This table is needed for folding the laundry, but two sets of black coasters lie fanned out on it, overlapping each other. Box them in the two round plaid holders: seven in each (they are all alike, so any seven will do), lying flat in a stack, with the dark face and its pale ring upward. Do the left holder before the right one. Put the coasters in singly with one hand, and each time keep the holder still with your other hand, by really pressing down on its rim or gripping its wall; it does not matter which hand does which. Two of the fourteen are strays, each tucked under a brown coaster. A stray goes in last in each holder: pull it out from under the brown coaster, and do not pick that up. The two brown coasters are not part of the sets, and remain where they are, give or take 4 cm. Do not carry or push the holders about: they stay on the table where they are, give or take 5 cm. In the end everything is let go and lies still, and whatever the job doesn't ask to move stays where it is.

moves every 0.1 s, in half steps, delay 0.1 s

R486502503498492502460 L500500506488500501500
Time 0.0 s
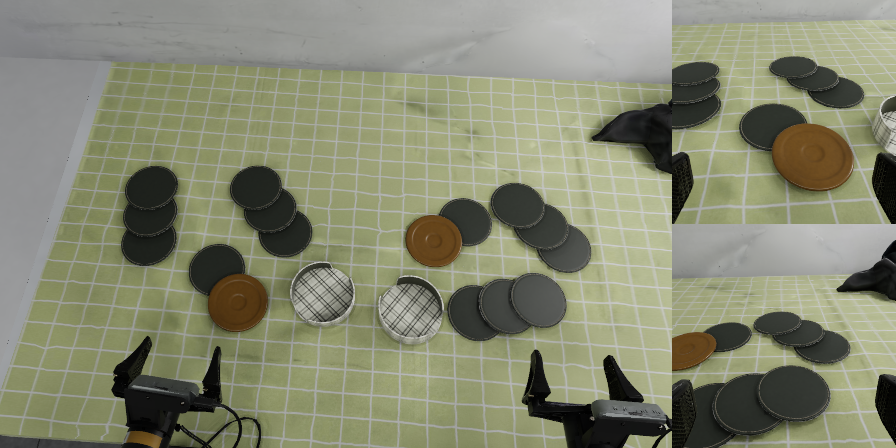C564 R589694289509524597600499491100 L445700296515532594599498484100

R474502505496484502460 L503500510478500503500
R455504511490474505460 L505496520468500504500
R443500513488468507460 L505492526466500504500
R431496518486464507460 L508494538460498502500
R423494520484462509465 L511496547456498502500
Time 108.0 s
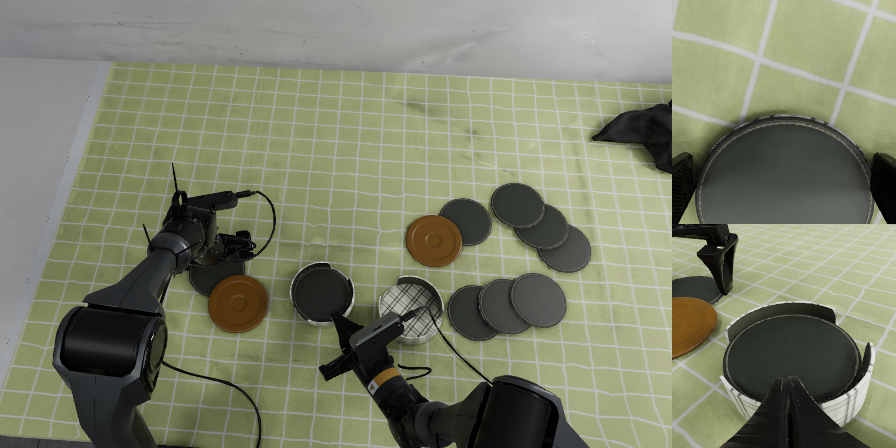C564 R503721311450535579585503553000 L447731341496599516598500522096

R518570471479496479500 L502504494
R518570471479494479500 L502504494
R518570471479494479500 L502504494
R519570473479496479500 L502504496
R518570471479496479500 L502504496
R518570471479494479500 L502504496
R519570473479496479500 L502498496
R519570473479496479500 L500494496
R518570471479494479500 L500486498510498501500
R518570471479494479500 L498480500520498505500
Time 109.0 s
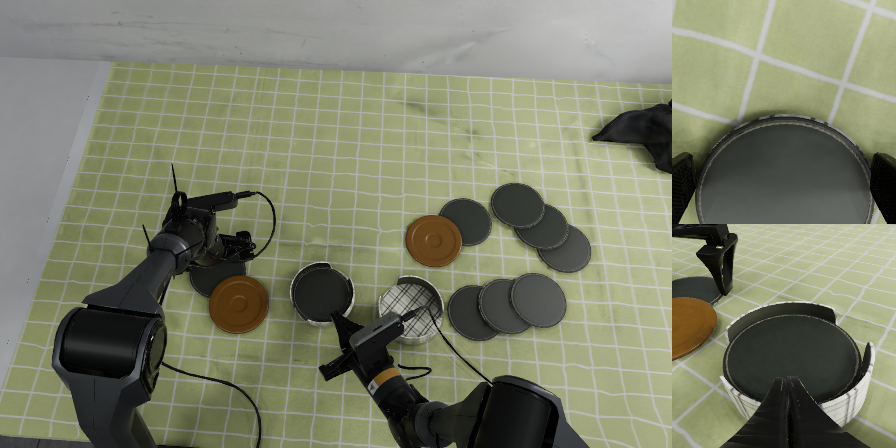C564 R503721311450535579585503553000 L447731340497599516597500523096

R518570471479496479500 L496472508533498508500
R518570471479496479500 L497466518543502510500
R518570471479494479500 L486464537541502510500
R518570471479494479500 L475466553536504508500
R519570473479496479500 L468470566524504505500
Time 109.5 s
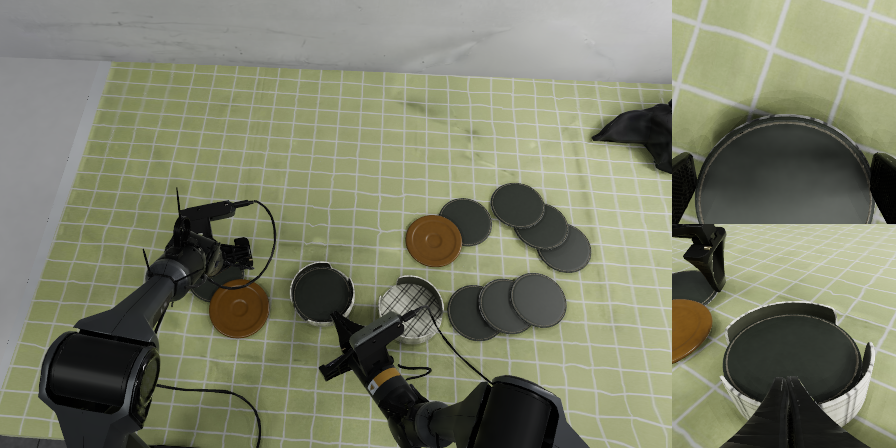C564 R503721311450535579585503553000 L446729339492594532597500525096

R518570471479496479500 L460474572516504503500
R518570471479494479500 L485462553508508502500
R518570471479494479500 L514448531504512500500
R519570473479496479500 L554436505498518500500
R518570471479496479500 L584426491496522500500
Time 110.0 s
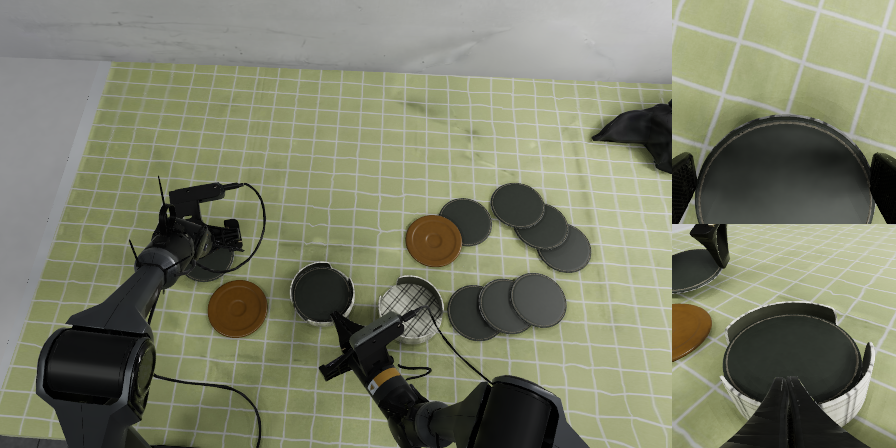C564 R503721311450535579585503553000 L443724347492592537598500522096

R518570471479494479500 L596438489500522500500
R518570471479494479500 L592456489502518500500
R519570473479496479500 L588470489502514500500
R518570471479496479500 L562474497504510500500
R518570471479494479500 L562476497504510500500
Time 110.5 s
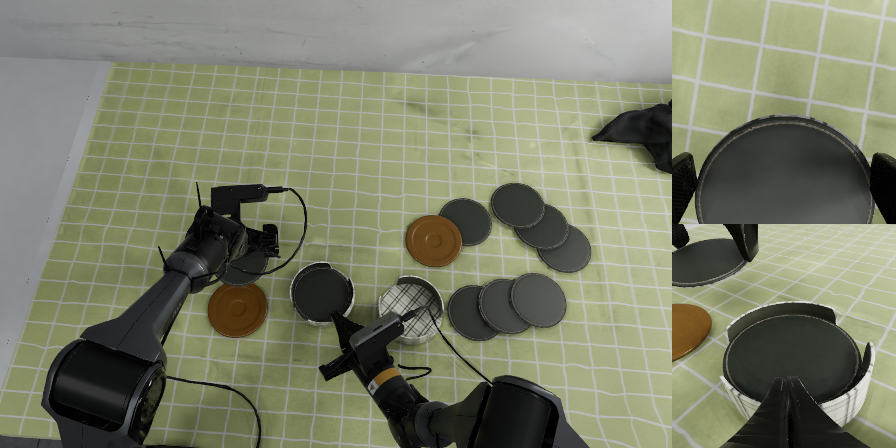C564 R503721311450535579585503553000 L461717342498594534600500508096

R518570471479494479500 L568478496506510502500
R519570473479496479500 L580478494506510502500
R518570471479496479500 L562480499506508502500
R518570471479494479500 L562484499504510502500
R518570471479494479500 L568488496504510502500
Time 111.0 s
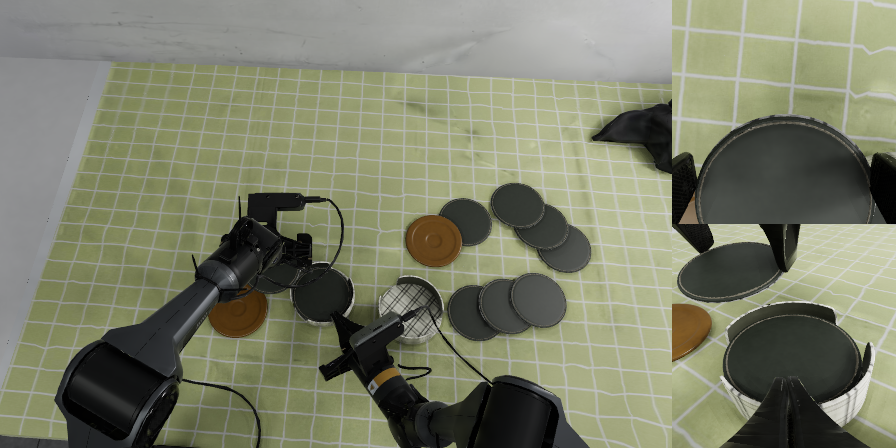C564 R503721311450535579585503553000 L475716339500594534600499502096

R519570473479496479500 L580490492504512502500
R518570471479496479500 L562490497504510500500
R518570471479494479500 L562492497504510500500
R519570473479496479500 L566494496504510502500
R519570473479496479500 L562496497504508502500
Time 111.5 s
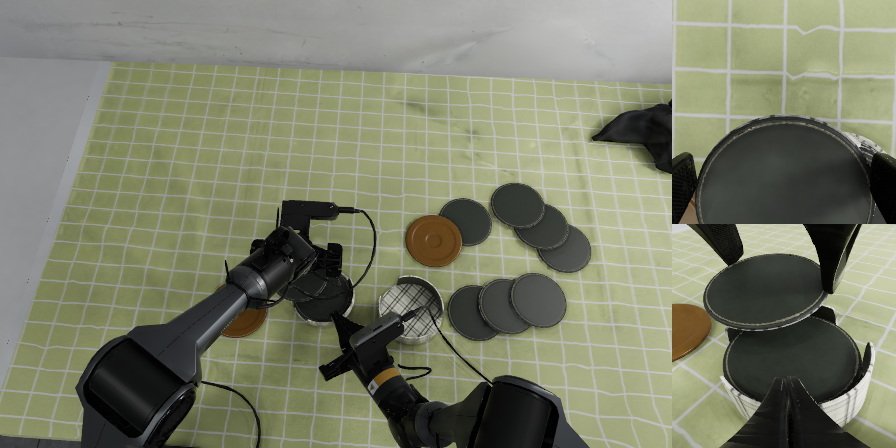C564 R503721311450535579585503553000 L488716335502594533600499495096

R518570471479494479500 L556498499504508502500
R518570471479496479500 L546500501504506500500
R519570473479496479500 L532498506506504500500
R519570473479494479500 L518502501506502500500
R518570471479496479500 L510502499506502500500
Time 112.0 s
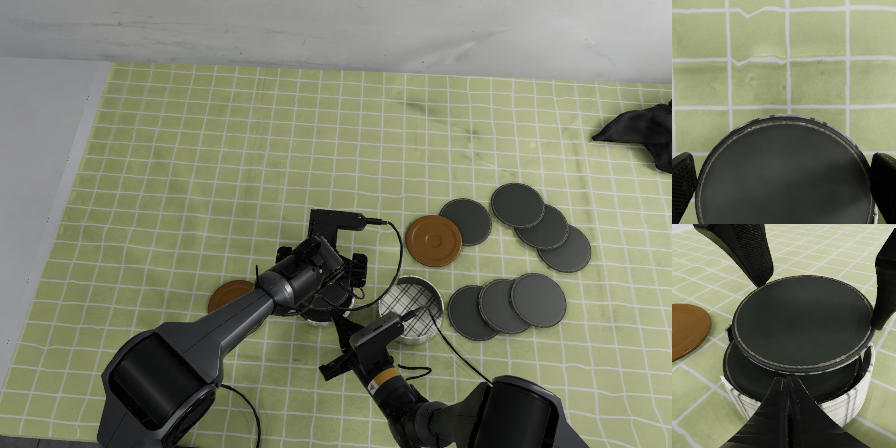C564 R503721311450535579585503553000 L497718332503595532600500492096

R518570471479496479500 L506506498506502500500
R518570471479494479500 L506500502506502500500
R518570471479496479500 L506496502508502500500
R519570473479496479500 L506494500508504500500
R518570471479494479500 L506494498508504498500
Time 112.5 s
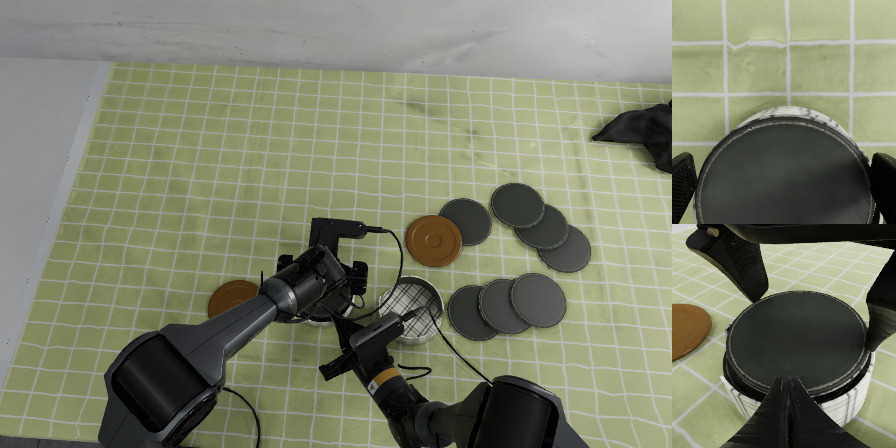C564 R503721311450535579585503553000 L497721330502595532600501492096

R518570471479496479500 L506492498508504498500
R519570473479496479500 L508490500508502498500
R519570473479494479500 L508490502506502498500
R518570471479496479500 L506490504506502498500
R518570471479496479500 L506490504
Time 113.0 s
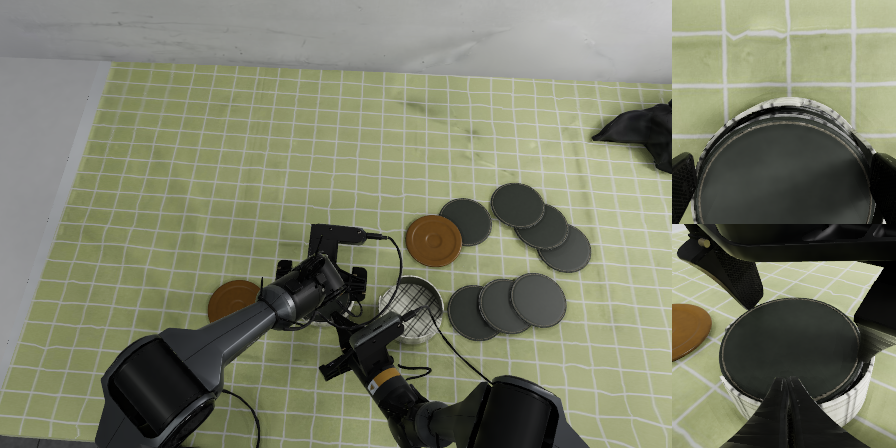C564 R503721311450535579585503553000 L497722328502594533600501491096

R518570471479494479500 L506490504
R518570471479496479500 L506490504
R518570471479496479500 L506492504
R518570471479494479500 L506492504
R518570471479494479500 L504492504
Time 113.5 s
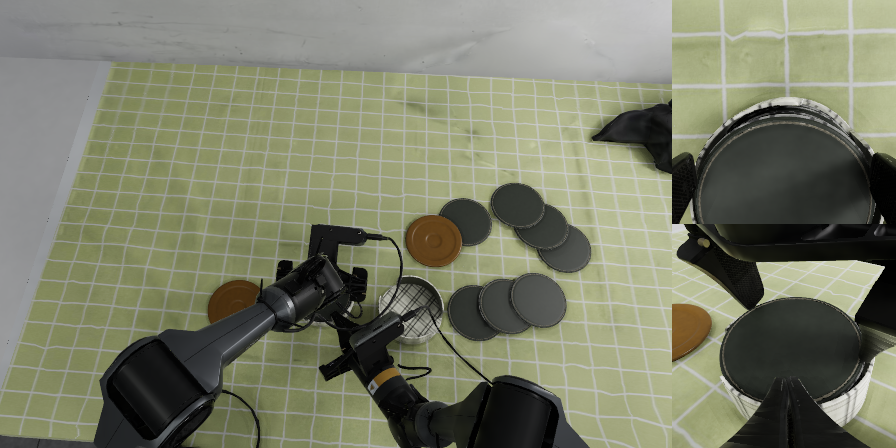C564 R503721311450535579585503553000 L497722328502594534600501491096

R518570471479496479500 L504492506
R518570471479496479500 L504492506
R518570471479494479500 L504492506
R518570471479494479500 L504492506
R519570473479496479500 L504492506
R518570471479496479500 L504494506
R518570471479494479500 L502494504
R518572471479496479500 L502494504
R518570471479496479500 L502494504
R518570471479494479500 L502496504
R518572471479494479500 L502496504
R518570471479496479500 L502496504
R518570471479496479500 L502496504
R518570471479494479500 L502496504
R518572471479494479500 L502496504
R518572471479496479500 L502498504
R518570471479496479500
R518570471479496479500
R518572471479494479500
R518572471479494479500 L500500502500500500514
R520570471479496479500 L500500502500500500505
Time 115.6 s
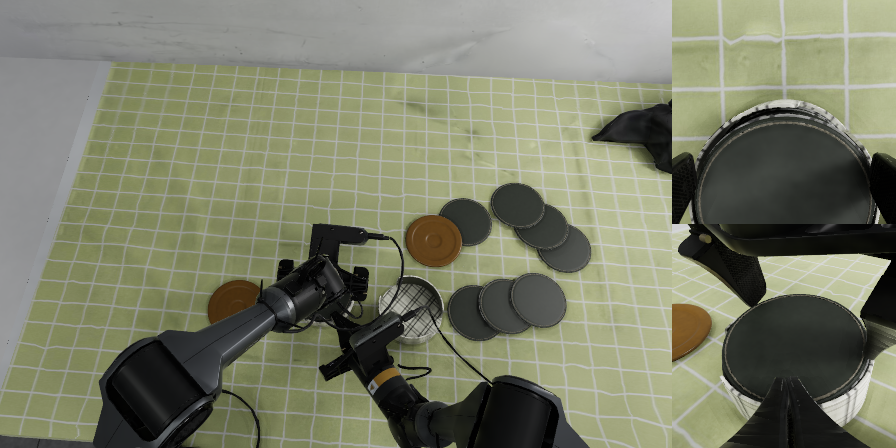C564 R503721311450535579585503553000 L498721328503594535600500491096

R518570471479496479500
R519570473479496479500
R518570471479494479500
R518572471479496479500
R518570471479496479500 L494480498502504500500
R518570471479494479500 L492460496504508500500
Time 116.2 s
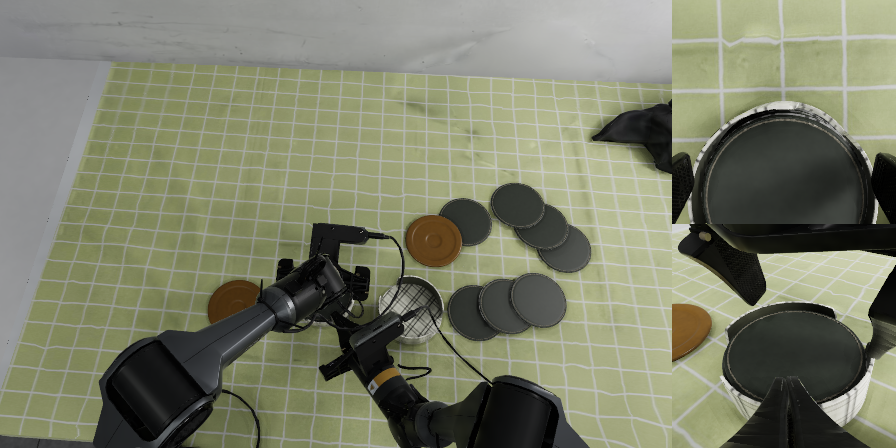C564 R503721311450535579585503553000 L498720329503594535600500491099

R518572471479494479500 L482446493512516499500
R520572471479496479500 L469444486516522499500
R518570471479496479500 L459452482520528499500
R518570471479496479500 L457458484524534497500
R518570471479496479500 L457464486526536495500
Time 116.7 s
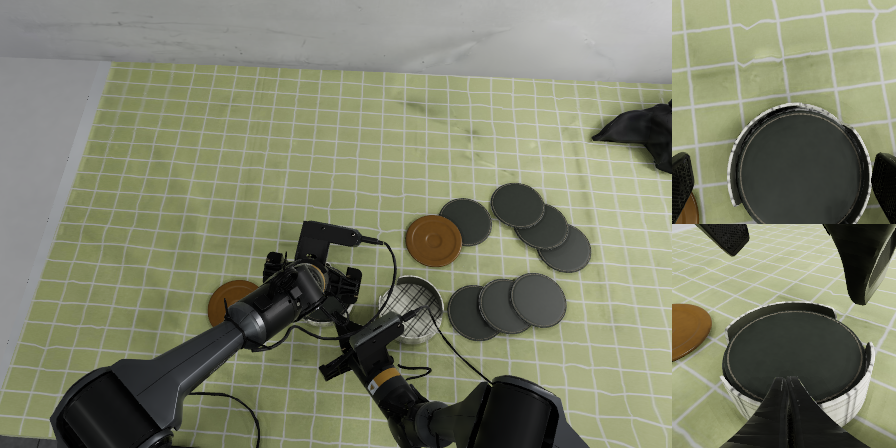C564 R503721311450535579585503553000 L494709327511589544597499477099

R518572471479494479500 L459468486528536492500
R518572471479494479500 L463472486524534491500
R520572471479496479500 L467478486522530491500
R518570471479496479500 L479488489514520493500
R518570471479496479500 L492496494506510496500
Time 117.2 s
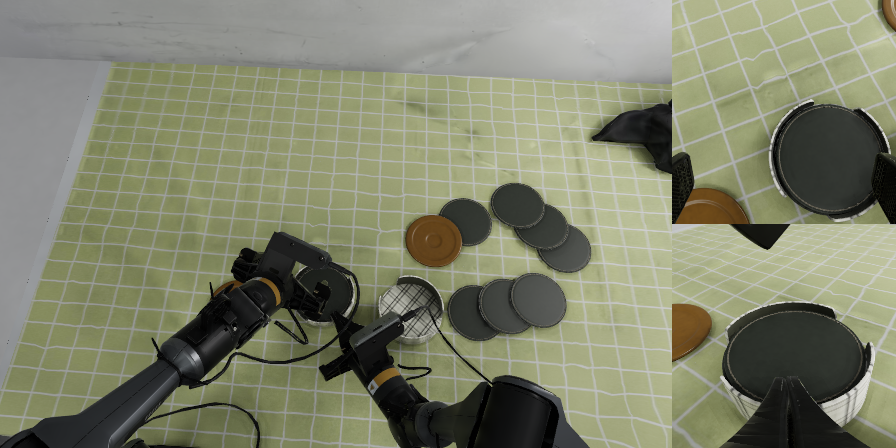C564 R503721311450535579585503553000 L486702325528579554589500454099

R518570471479494479500 L498502496
R518572471479496479500 L498504498
R518572471479496479500 L498504498
R518570471479494479500 L498504498
R518570471479496479500 L498504496
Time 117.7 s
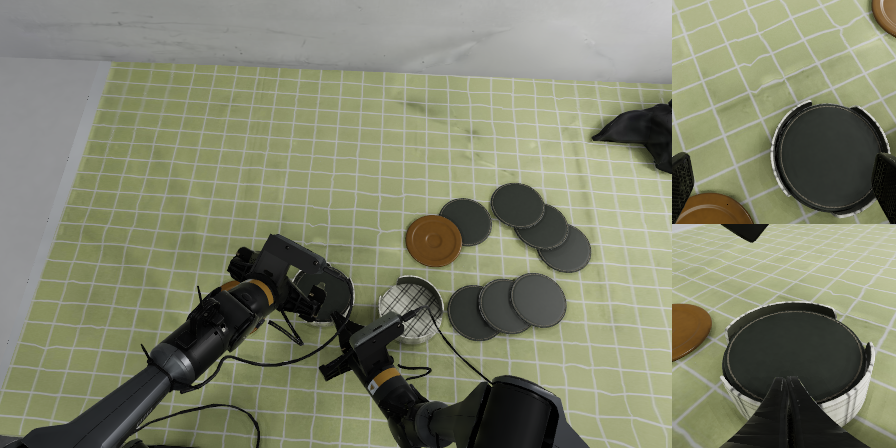C564 R503721311450535579585503553000 L485702325531578555587500451099

R518572471479496479500 L498504496
R518572471479494479500 L498504498
R518570471479496479500 L498506498
R518570471479496479500 L498506496
R518572471479494479500 L498506496
R518570471479494479500 L498506496
R520570471479496479500 L498504496
R518570471479496479500 L498504498
R518570471479494479500 L498504498
R518570471479494479500 L500504498
R518572471479496479500 L500504498
R518570471479496479500 L500504498
R519570473479496479500 L500504498
R518572471479494479500 L498504498
R518570471479494479500
R520572471479496479500
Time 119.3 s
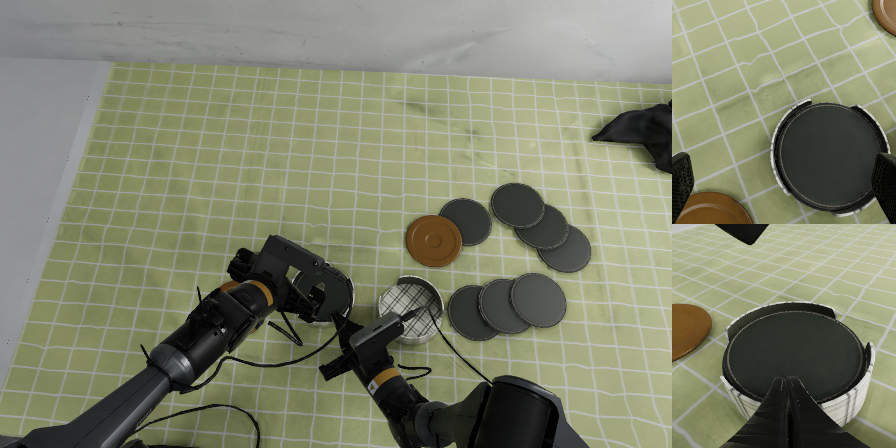C564 R503721311450535579585503553000 L485702325531578555587500451099

R518570471479496479500
R518570471479496479500
R525548473477496485500
R531524472473496491500
R543498474468498498500
R551474479470500506500
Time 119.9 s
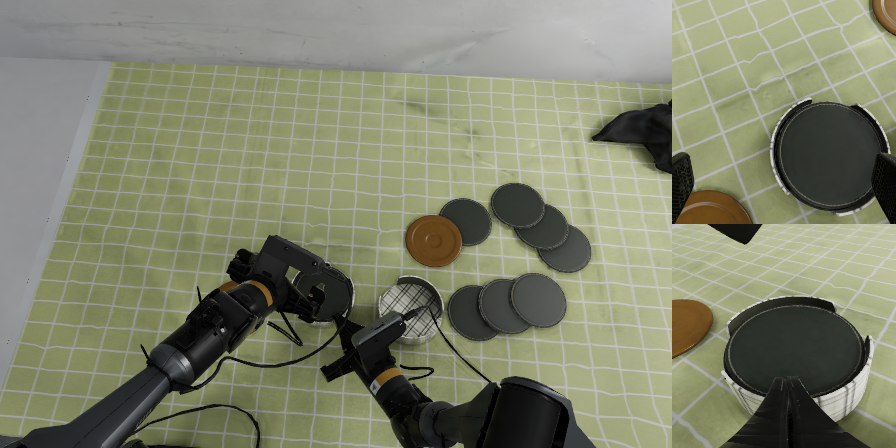C564 R503721310450538578585505553000 L485702324531578554588499452099

R551460487477502511500
R558456497479506513540
R570466500477510511540
R580474502472512510540
R584488501470516508540 L516500491502504496495
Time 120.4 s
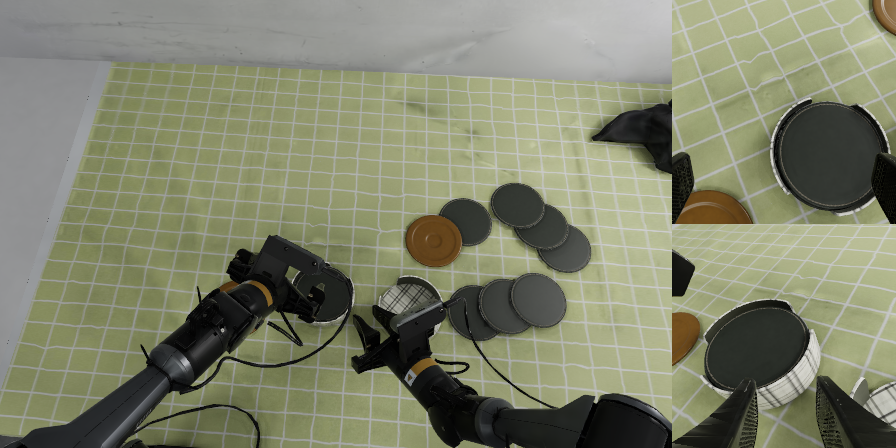C564 R515713310450547573586521546032 L485702324531578554588499452099

R586498501470518506540 L529500482504508492495
R578508500472516504535 L533502480503510490490
R578510500472518502519 L548500471505514484490
R580508500472520502506 L562500463509518477490
R570508498476516501500 L558500465509516479490
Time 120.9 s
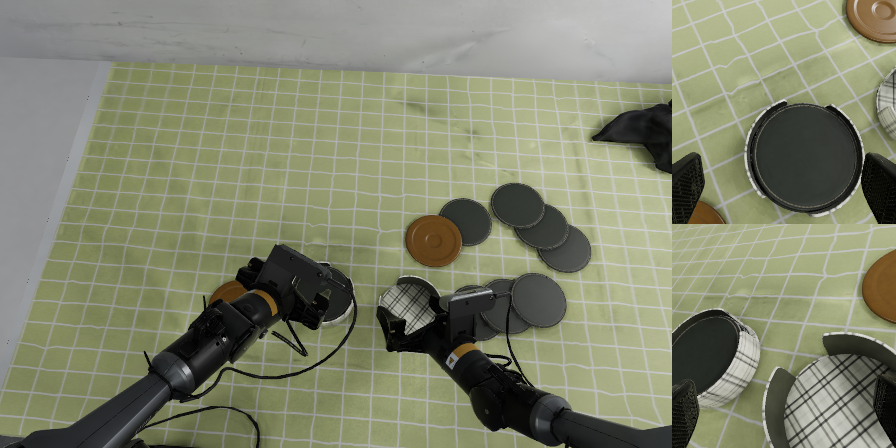C564 R534710313458558570590535525097 L491703321539574554585494447086

R570510498476518501500 L562500463513516477490
R572510498474520499500 L570500458515516475490
R568508496476520499500 L568498458515514475490
R562504499478518499500 L570502458517512479490
R558500503478518499500 L574508460519510483490
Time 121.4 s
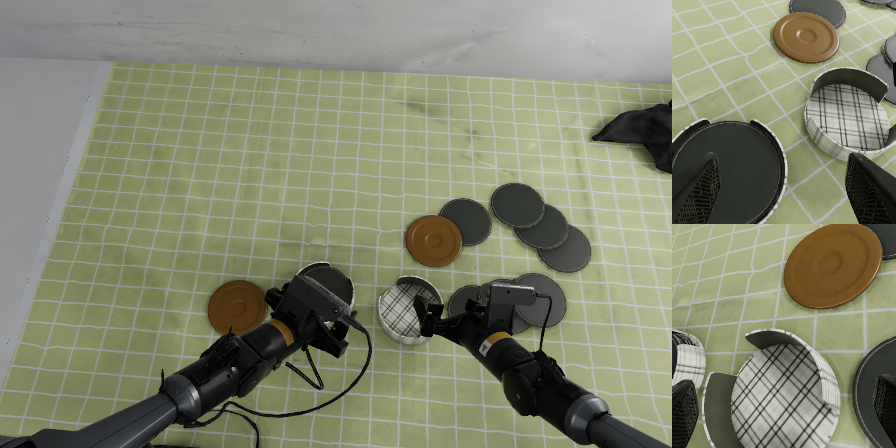C564 R549711314468569565592539503097 L504703312557561555576485436067

R560500505478520497500 L576514458521510487490
R542500502484512497500 L552510471516506491490
R544500502484514497500 L553520479516504497490
R552500503482516497500 L563530480516502503490
R558500503480520497500 L569536480518502505490
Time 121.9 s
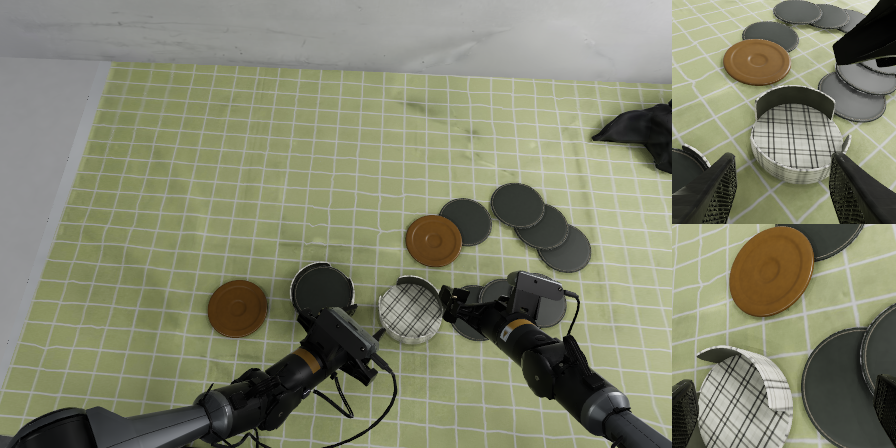C564 R560710316478577560591538485097 L518705306565549558571488430049

R568500502476524497500 L565536488518500507490
R578500504472528496500 L560538499516498507490
R558500501478520495500 L542526502510498505490
R560506501474520495500 L522514501504498502490
R570508500472524494500 L512504499502500500490
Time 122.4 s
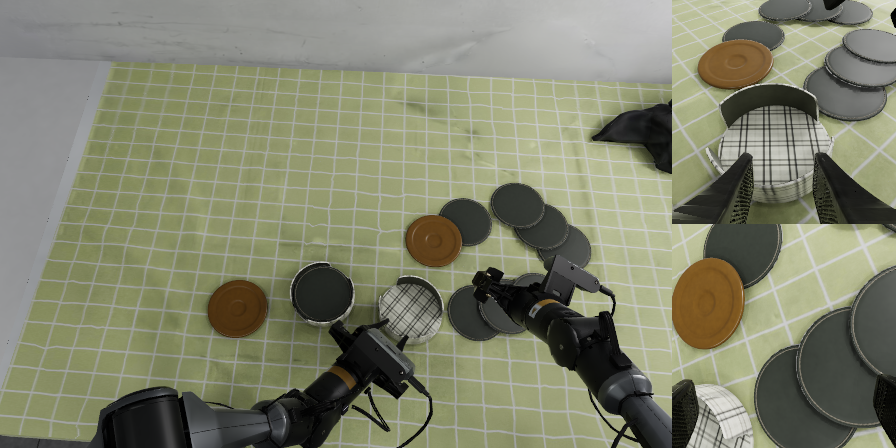C564 R573709319489585551586534463097 L528712304562546563571499430030

R556508499476520495500 L510502497502500500490
R560506499476522493500 L510502495500502500490
R570506500472526494500 L510502495500502500490
R560506499476522493500 L510504495500502500492
R564514498474522495500 L508504496500502500493
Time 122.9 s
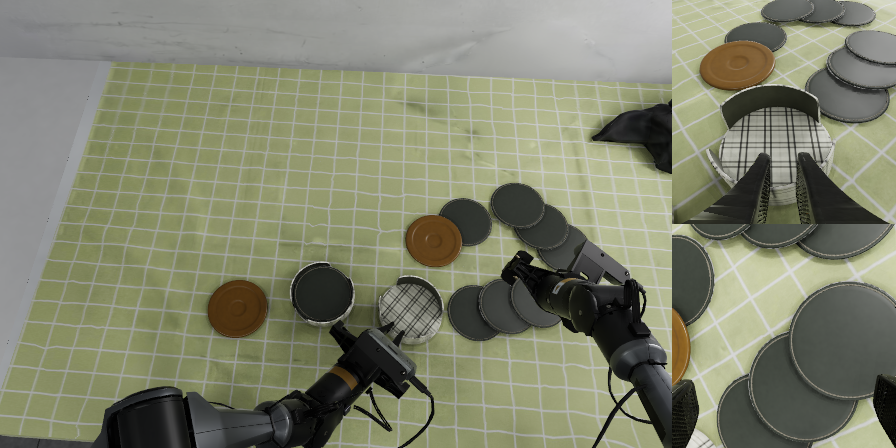C564 R585709321498592540580525446097 L528712304562546564572500431013

R566520500472524496500 L510502495500502500495
R556518499474520495500 L510502495500502500495
R544526500474516495500 L508504496
R534532500474512495500 L510502495
R532534500476510497500 L508502496
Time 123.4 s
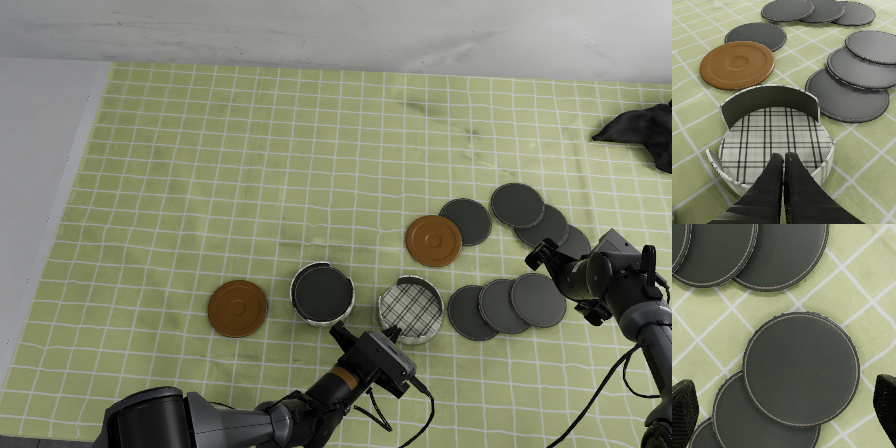C564 R597712324506597524570513429097 L528712304562546564572500431000

R526530497478508497500 L508504496
R518520493484504497500 L510502495500502500505
R512518493486502497500 L510502495
R508518494488500499500 L510502495
R506520494486500499500 L508504496
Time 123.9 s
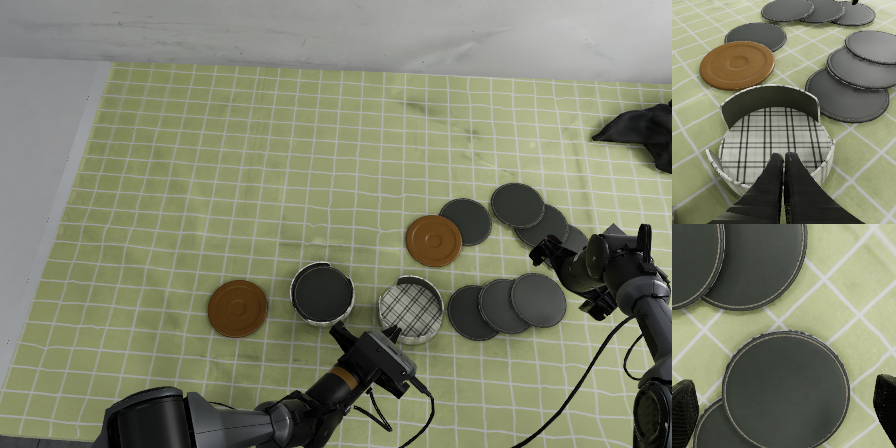C564 R601717326508599514566505425097 L528712304562546564572500431000

R506520494486500499500 L508502498
R506518494486500499500 L508502498
R506518494488500499500 L506502498
R504512492490500499500 L506502498
R503508490492500498500 L506502498
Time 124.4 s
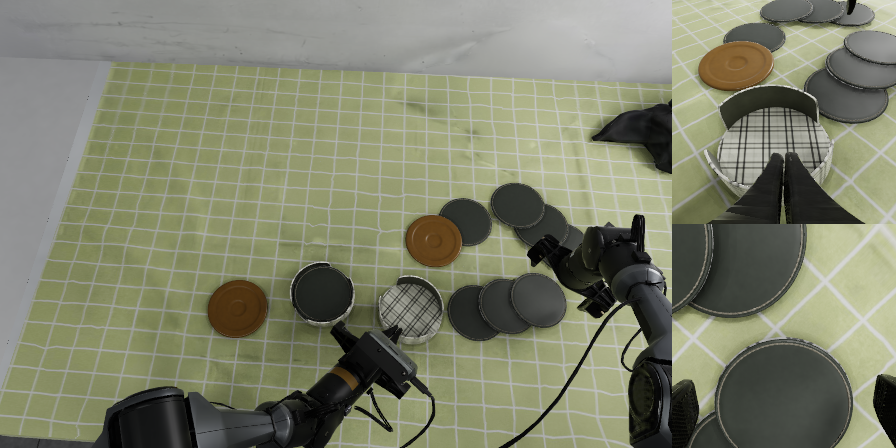C564 R601720326508599509566502425097 L528712304562546564572500430000

R503504490494500498500 L506504498
R503502490494498498500 L506502498
R503502490494498498500 L506502498
R503502490494498498500 L506502498
R503502490494498498500 L506502498
R503502490494498498500 L506502498
R503504490494498498500 L504502498
R501504490494498498500
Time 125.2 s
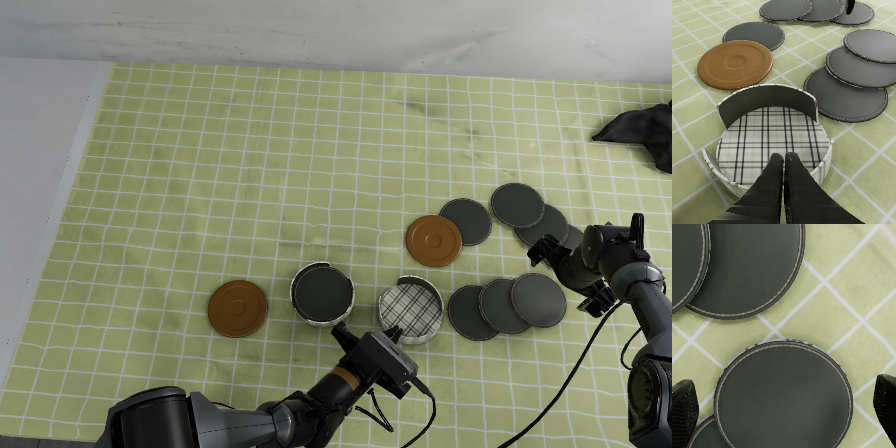C564 R602721327508599508565501424097 L529713304562546564572500430000

R501504490494498498500
R501502490
R501502490
R501502490494498498500
R503502490
R501502490
R501502490
R501502490
R501502490
R501502490
R502502492
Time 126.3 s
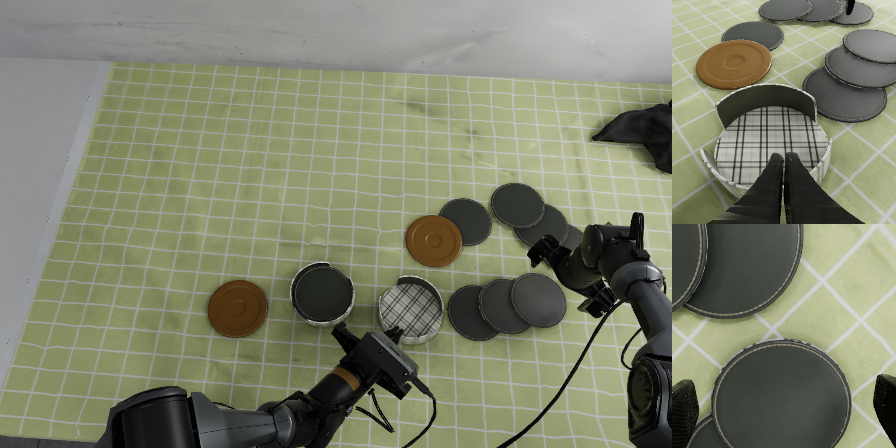C564 R602721326508599507565500424097 L529713304562546564572500430000

R502502494
hold
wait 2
R500514504 L502508504
R503528510 L504518508
R503536516502500500500 L505524510
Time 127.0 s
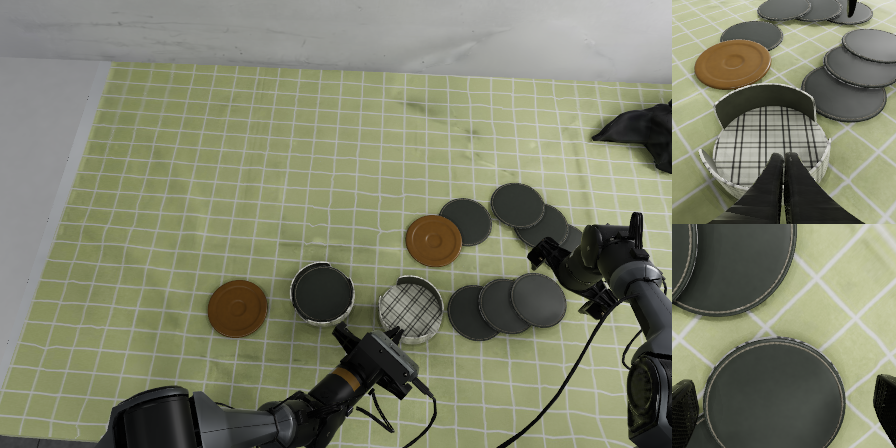C564 R602722325508600504566498425097 L529714304562546563571500430000

R503538522 L505526512
R503534518506500502500 L501528512
R501532512 L501528510
R498522504 L498518508
R494516496 L496508506
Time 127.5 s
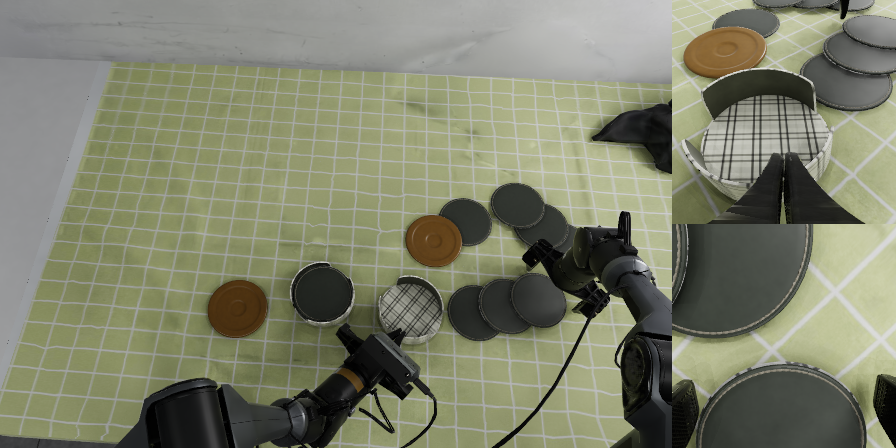C564 R602729328508600505566498425097 L531720305563546563571500429000

R487510491 L496500506
R485506489 L494500506
R485504491 L494500506
R483502491 L494500506
R481502489 L494500504
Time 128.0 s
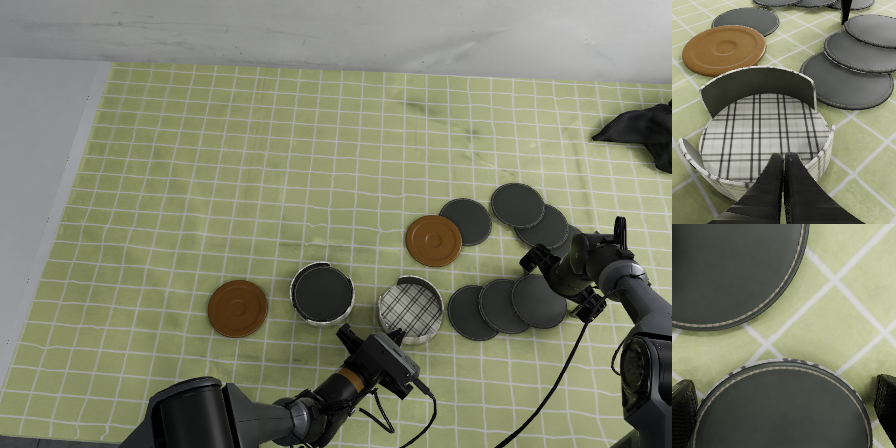C564 R602730326508600505566498425097 L531720305563546563571500429000

R481502489 L494500504
R485502489 L494500504
R490502493502500500495 L494500504
R492502494502500500495 L494500504
R492500496502500500490 L496500504
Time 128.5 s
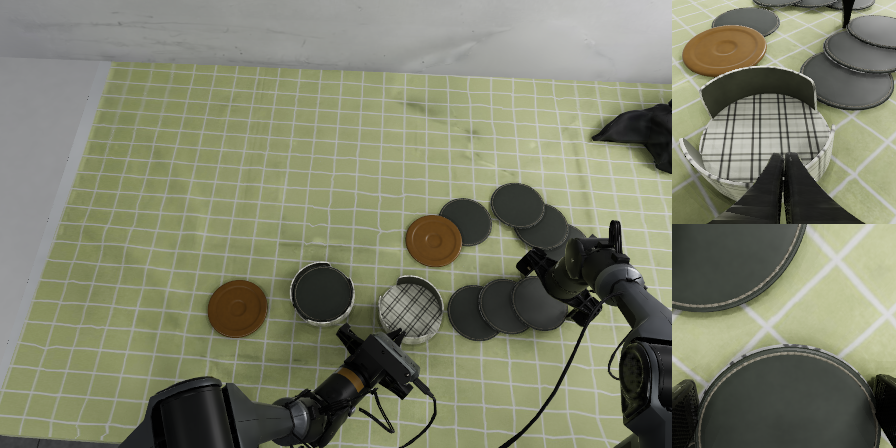C564 R600730325508600505566498425096 L531720305563546563571500429000

R492502496502500500495 L496500504
R494502496502500500490
R494502498502500502495
R492502498502500502495
R494502496502500502495
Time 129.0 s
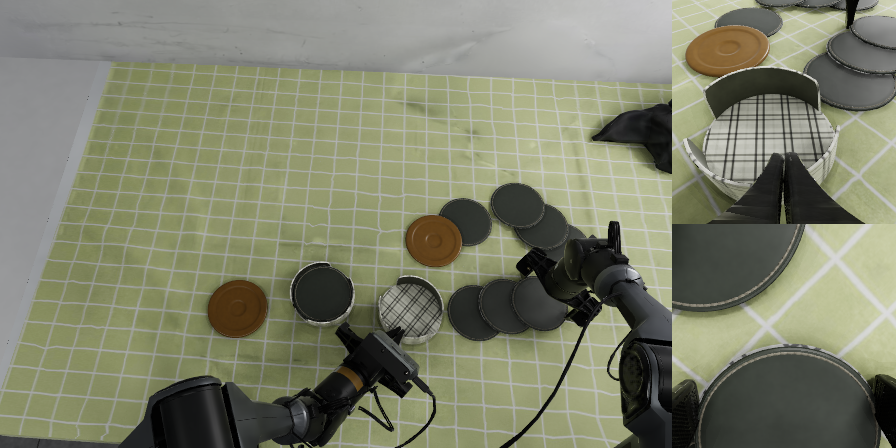C564 R600730324509599505565498424095 L530720306562546563571500430000

R494502498502500502505
R494502498
R494502498
R494502498
R494502498
R494500498
R494502498
R496502498
R496502498
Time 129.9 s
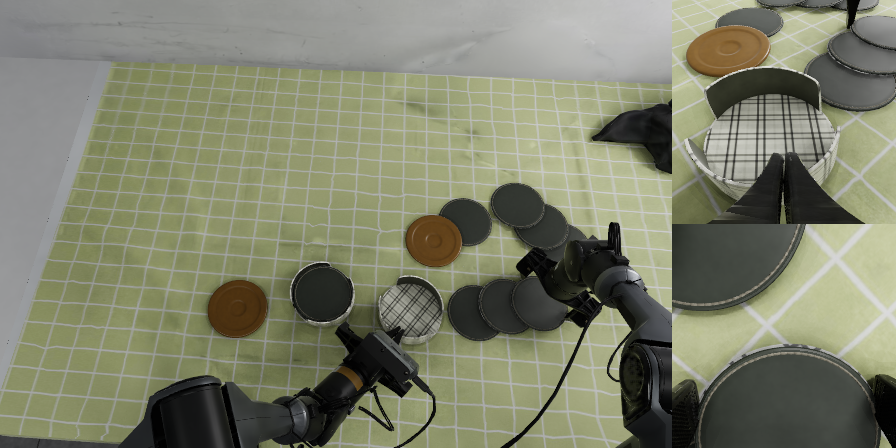C564 R600730324509599506566499424095 L530720306562546563571500430000

R496502498
R496502498
R496502498
R496502498
R496502498
R496502498
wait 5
L500504500
L500512498
L498518498
L496526496
L496530494
L496528492
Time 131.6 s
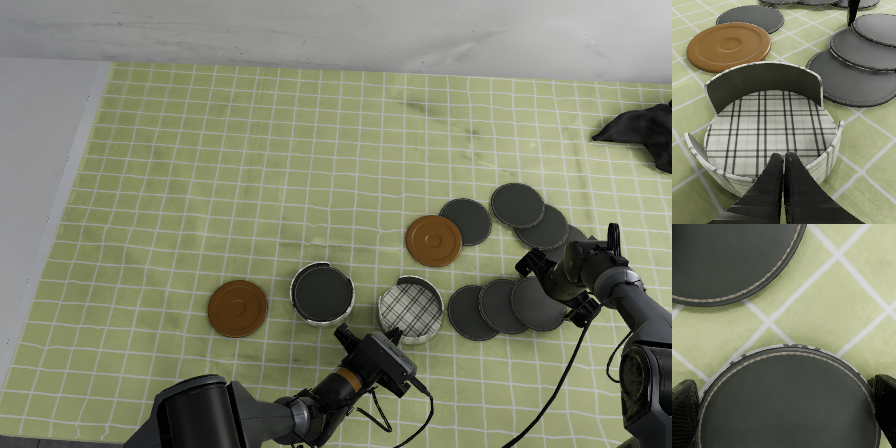C564 R599730324508599507566499425095 L530721306563545564572499430000

L491536490
L489542489496500504500
L489546489494500506500
L489546487492500508500
L487548487493502510500
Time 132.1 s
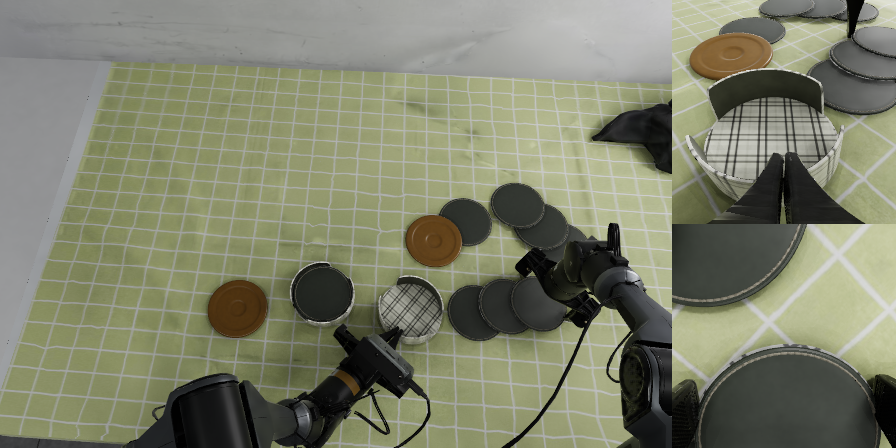C564 R599730324508599507566499425095 L530721306564539566572498431000

L487548487491502513500
L487548487491502513500
L487550487489502515500
L487550487489502515500
L487550487489502515500
L487552485489502515500
L487552485489502515500
L487552485489502515500
L487554485489502515500
L487554485489502515500
L485554485489502515500
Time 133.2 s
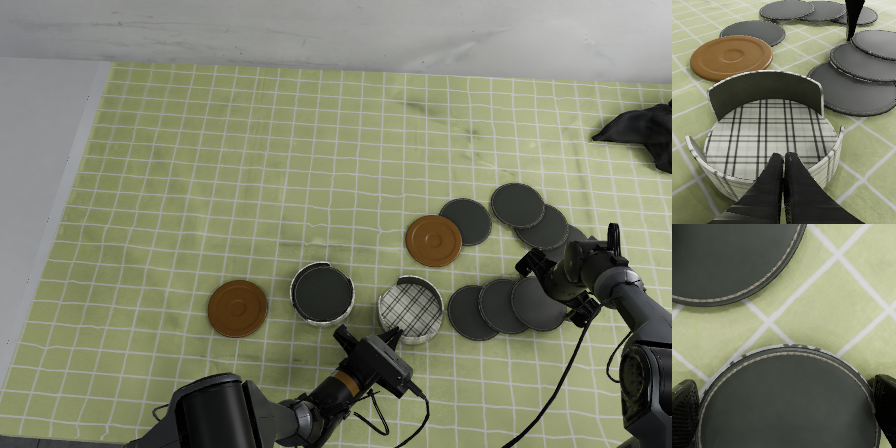C564 R599730324508599507566499425095 L530721306565538566572498431000

L485556485489502515500
L485556485489502515500
L485556485489502515500
L485556485489500517500
L485556485489500517500
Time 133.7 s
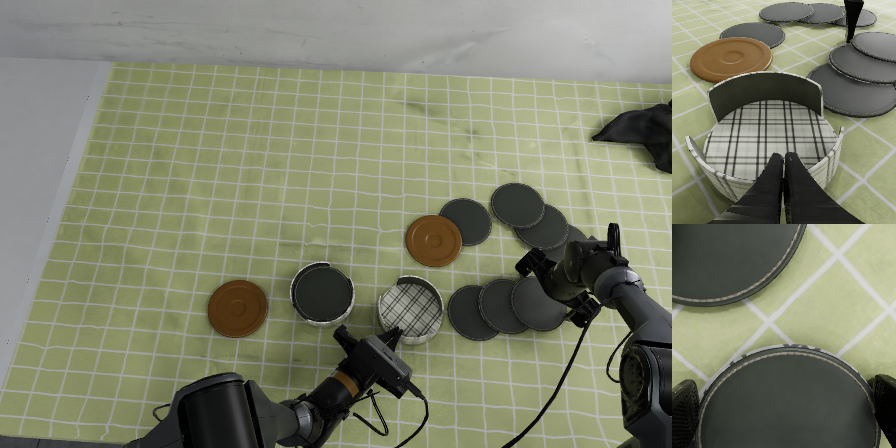C564 R599730324508599507566499425095 L530721306565537566572498431000

L485558485489502517500
R500490500 L487558483489502517500
R500480500 L485558485487502517500
R496468500502496496500 L485558485487500517500
R494456502507490490500 L485558485487500517500
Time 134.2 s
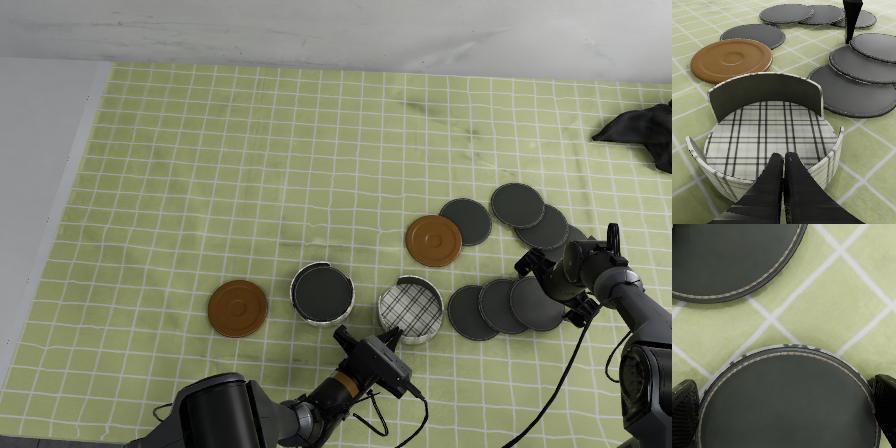C564 R598730324508600506565500424095 L530721306565536567572498431000

R488438505515484483500 L485558485487502517500
R486428505519478479500 L485558483487502517500
R474422507523474477500 L485558483487502517500
R466422508525470475500 L485560485487500517500
R450432509525468479500 L485560485487500517500
